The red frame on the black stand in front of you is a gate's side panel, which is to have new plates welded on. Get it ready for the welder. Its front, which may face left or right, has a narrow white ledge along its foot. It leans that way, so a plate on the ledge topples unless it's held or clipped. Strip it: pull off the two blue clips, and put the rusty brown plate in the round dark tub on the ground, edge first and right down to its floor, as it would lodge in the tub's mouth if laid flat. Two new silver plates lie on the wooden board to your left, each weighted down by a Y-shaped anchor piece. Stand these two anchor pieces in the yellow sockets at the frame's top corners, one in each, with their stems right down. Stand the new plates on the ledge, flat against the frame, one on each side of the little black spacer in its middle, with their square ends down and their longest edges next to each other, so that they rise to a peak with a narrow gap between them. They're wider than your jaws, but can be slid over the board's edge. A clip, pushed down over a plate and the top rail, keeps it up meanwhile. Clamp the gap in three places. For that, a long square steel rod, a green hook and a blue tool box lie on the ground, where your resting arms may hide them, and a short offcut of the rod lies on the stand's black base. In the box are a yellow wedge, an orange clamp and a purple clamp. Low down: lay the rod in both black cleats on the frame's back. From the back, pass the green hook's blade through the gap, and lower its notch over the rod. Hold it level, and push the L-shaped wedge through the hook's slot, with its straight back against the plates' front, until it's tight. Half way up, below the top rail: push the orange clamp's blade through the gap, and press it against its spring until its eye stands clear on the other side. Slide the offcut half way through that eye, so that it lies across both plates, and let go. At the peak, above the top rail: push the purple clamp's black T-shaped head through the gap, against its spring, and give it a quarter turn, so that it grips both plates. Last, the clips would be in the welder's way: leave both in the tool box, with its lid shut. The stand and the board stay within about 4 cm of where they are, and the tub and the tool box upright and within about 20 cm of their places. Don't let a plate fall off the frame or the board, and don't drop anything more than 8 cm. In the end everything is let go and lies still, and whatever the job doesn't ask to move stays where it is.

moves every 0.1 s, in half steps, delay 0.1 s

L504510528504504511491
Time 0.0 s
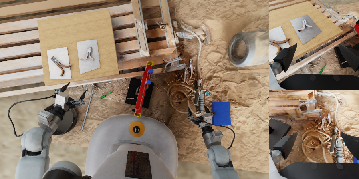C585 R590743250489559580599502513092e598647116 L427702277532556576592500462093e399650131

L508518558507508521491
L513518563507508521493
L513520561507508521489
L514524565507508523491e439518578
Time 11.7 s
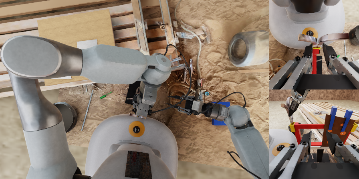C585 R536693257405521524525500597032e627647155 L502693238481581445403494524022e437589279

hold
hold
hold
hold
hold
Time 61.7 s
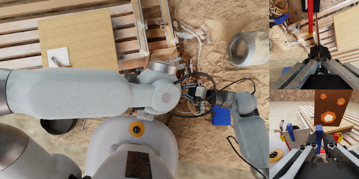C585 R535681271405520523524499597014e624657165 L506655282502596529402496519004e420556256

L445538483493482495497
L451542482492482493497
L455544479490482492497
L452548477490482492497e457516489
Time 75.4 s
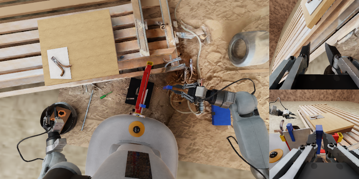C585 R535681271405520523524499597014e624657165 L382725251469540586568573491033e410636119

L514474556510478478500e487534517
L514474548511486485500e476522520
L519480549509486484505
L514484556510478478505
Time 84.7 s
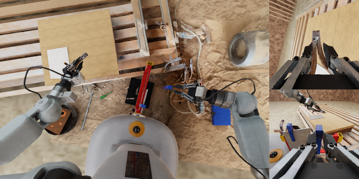C585 R535681271405520523524499597014e624657165 L431700310525549583527579445025e359621186

L508498500500508508490
L510502500498508509490
L511498502500508508490
L511498502500510508490
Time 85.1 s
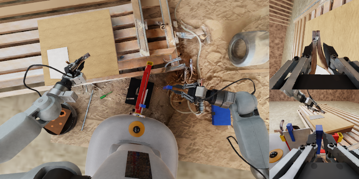C585 R535681271405520523524499597014e624657165 L434699310528551581518580443025e359620188

L504500501499506504490
hold
L494504499
L494504499
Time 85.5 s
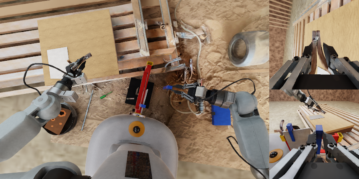C585 R535681271405520523524499597014e624657165 L435699310530552580515580442025e359620188

L494502501
L496502501
hold
L516498501498510511490
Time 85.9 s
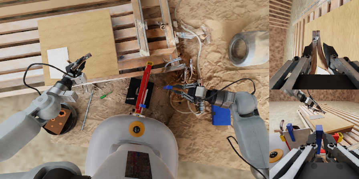C585 R535681271405520523524499597014e624657165 L435699310529552580515580442025e358619190

L536498498498522521490
L551488501501528524490
L553490497499528525490
L556488496500528527490
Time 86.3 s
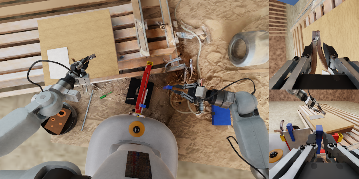C585 R535681271405520523524499597014e624657165 L443699309533559574491580440025e358617197

L559488498502528526490
L565484496502528526490
L563486497502528526490
L569482496503530526490
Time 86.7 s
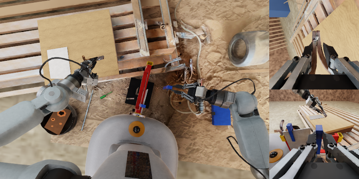C585 R535681271405520523524499597014e624657165 L454698309535566567463575445025e360613211

L566484494504528528490
L568484494506528527490
L568484494505528525490
L568486494504526528490
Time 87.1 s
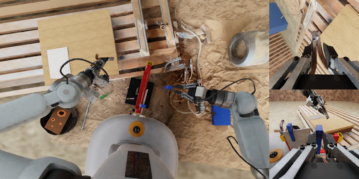C585 R535681271405520523524499597014e624657165 L467696307534571562439566457025e366605229

L569484496504526528490
L569484496504528528490e560464588
L565486498504526528490e564468580
L567486498503526526490
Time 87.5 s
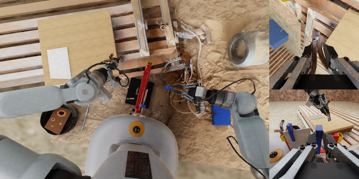C585 R535681271405520523524499597014e624657165 L481693306529577557419552471025e378596248

L565486498504526528490
L564484501504526528490
L564484503502526528490
L562486503502526528490
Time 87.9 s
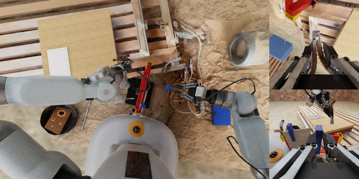C585 R535681271405520523524499597014e624657165 L494691304523582552406534489025e396588262

L564484505504526528490
L564484505504524528490
L562484505503524526490
L538488506503514516490
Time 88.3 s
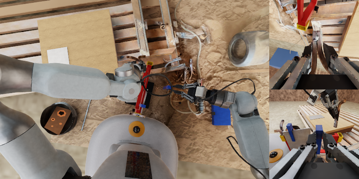C585 R535681271405520523524499597014e624657165 L507689303516586549401514509025e415580270

L530490506503510514490
L533492501501514516490
L540488504503514514490
L524490507503508512490
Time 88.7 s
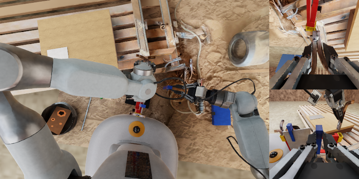C585 R535681271405520523524499597014e624657165 L514688303512586549402504518025e426577273

L515502505502506508490
L511508506501504506490e515516511
L509512502501504506490e513522512
L510512500501504504490
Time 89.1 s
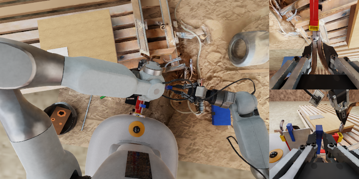C585 R535681271405520523524499597014e624657165 L517689304510587549402499521025e432578274

L508510500501504504490
L507508503
L505510503501502504490
L505508503501502506490e506520509
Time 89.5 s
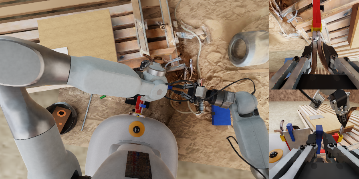C585 R535681271405520523524499597014e624657165 L519691304509587549403497524025e434580275

L500504502e500520508
hold
hold
hold
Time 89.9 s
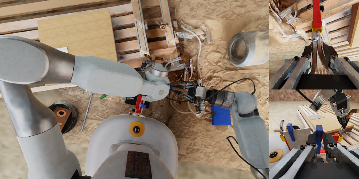C585 R535681271405520523524499597014e624657165 L519691304508587549403495524024e435582276

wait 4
L498502500
L496502501
L498504500
L498506500e491518506
L500508500e491520506
L500508498
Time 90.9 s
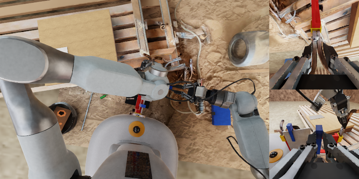C585 R535681271405520523524499597014e624657165 L518692304508587549403495524024e434584277

L500504500
L500504500
L500506500
L500508502
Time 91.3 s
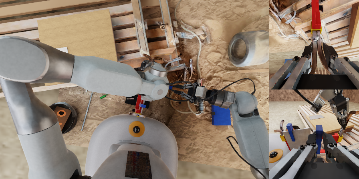C585 R535681271405520523524499597014e624657165 L518693304508587549403495524024e434586278

L500510500e495516505
L500510498e495518505
L500512498
L500512498
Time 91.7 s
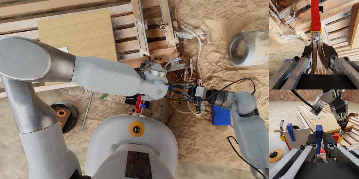C585 R535681271405520523524499597014e624657165 L518695304508587549403495524025e433588278

L500512498
L500514498
L502514500
L502510500
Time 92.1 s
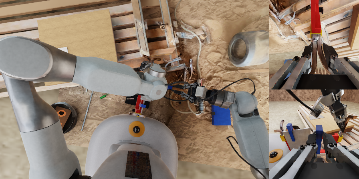C585 R535681271405520523524499597014e624657165 L518697304508587549403495524025e433589279

L502510498
L500512498e495516503
L500510498e495518503
L500504498
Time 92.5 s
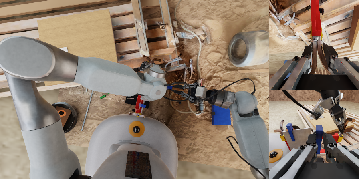C585 R535681271405520523524499597014e624657165 L518699304508587549403495524025e434591279

hold
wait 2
L500500500500500500514
L500500500500500500512
L500500500500500500510
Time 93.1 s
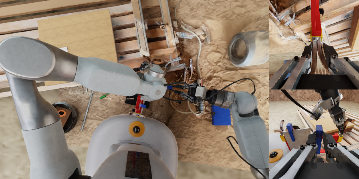C585 R535681271405520523524499597014e624657165 L518699304508587549403495524032e433592279

hold
hold
hold
hold
L495478485
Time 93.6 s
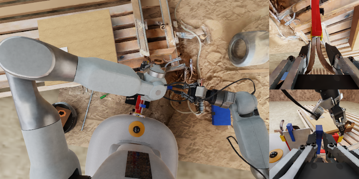C585 R535681271405520523524499597014e624657165 L518699304508587549403495524035e432591279

L489452470
L471456469500490492492
L446478475501482485492
L451494480500486492494
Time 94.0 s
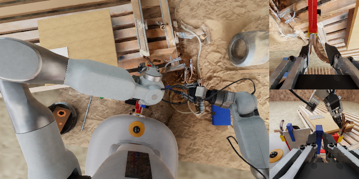C585 R535681271405520523524499597014e624657165 L511692300508586550401500516030e426588277

L452500486500486492490e464480483
L440504494500480490492e450484478
L434506496498480492494
L441510500498480490500
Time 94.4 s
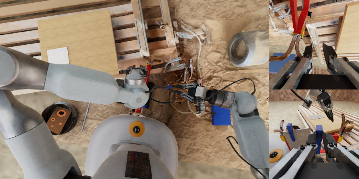C585 R535681271405520523524499597014e624657165 L499692299506586551400506502021e414587273

L437510509497478488500
L435514510496478491500
L435514510496478491500
L435514512497478488500
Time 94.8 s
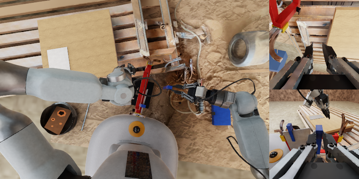C585 R535681271405520523524499597014e624657165 L486694302505586550402514486020e401590267

L435516514498478490500
L435516512496478491495
L435514514496478489495
L433514514496478491500
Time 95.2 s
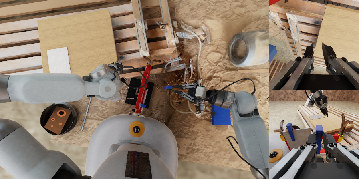C585 R535681271405520523524499597014e624657165 L472697305503587549407521469017e388595258

L434516516496478491500
L434516518496478489500
L434516516496476491500
L434514516498476490500
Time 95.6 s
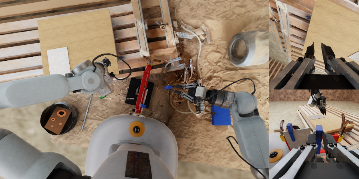C585 R535681271405520523524499597014e624657165 L458700308501588547415526454016e377599248

L432514519498476490500e458528448
L432516519496476491500
L435514520496478489494
L433512520497478488494
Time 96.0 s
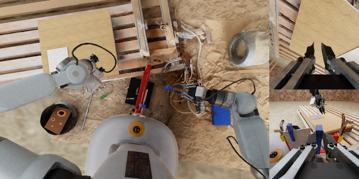C585 R535681271405520523524499597014e624657165 L444703312500589545426530440015e370604238

L433512520498476490500
L434514518498476490500
L433514520498476490500
L431512521496476491500
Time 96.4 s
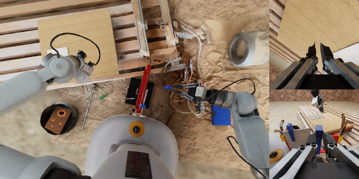C585 R535681271405520523524499597014e624657165 L430706315499590543440534428011e365607230

L431510521496476491500
L431512523498476490500
L433514520498476490500
L431512523498476490500
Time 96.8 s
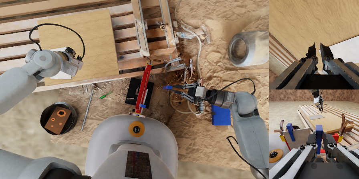C585 R535681271405520523524499597014e624657165 L417709319499592540456535418011e363609224

L430512525498476490500
L434512524498476492500
L436512528498474492500
L437514532498472490500
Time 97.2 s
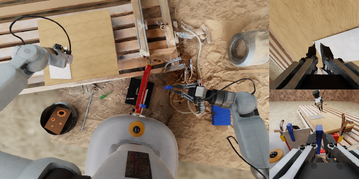C585 R535681271405520523524499597014e624657165 L404712323498593538473536411011e362610222

L449512527498478492500
L450512533497476495495
L450514543496470493495
L460508535499478494500
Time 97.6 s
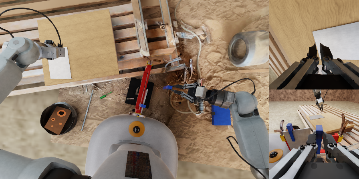C585 R535681271405520523524499597014e624657165 L394715330497594535493534406004e364610226

L462510533497478497500
L465514536497476495500
L465510538499478494500
L472518522500486498496
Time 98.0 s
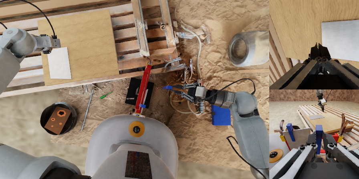C585 R535681271405520523524499597014e624657165 L387717336496595532510532406002e366610232

L486522513500492500500
L495524507
L495520507
L497516507500498500500
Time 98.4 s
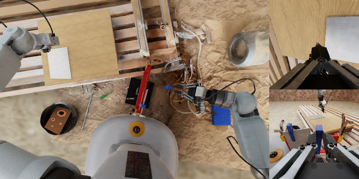C585 R535681271405520523524499597014e624657165 L384722338495595532513532406000e368611235

L499512504
L499512504500498500500
L499512504
L499512506500498498500
